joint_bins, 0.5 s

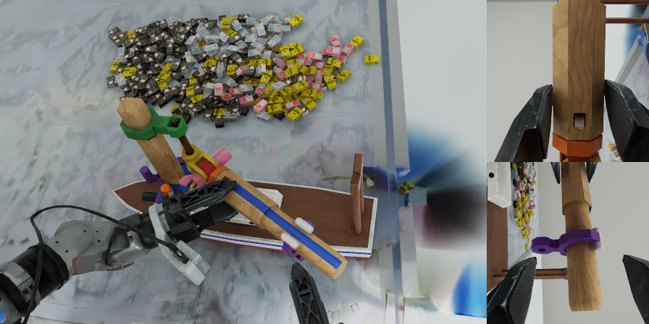R joints 3 -44 67 -4 -48 34 -56, 205 -117 155, 93 35 6, -6 -1 100, 65. L joints -37 28 -45 41 71 -36 39, 315 -19 162, 44 -90 3, 2 -2 -100, 36. Camera 0 -198 717, 53 25 -81, 14 -97 -21

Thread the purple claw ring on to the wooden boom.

128 128 128 128 128 128 128 204 153 103 147 105 107 169 102 0
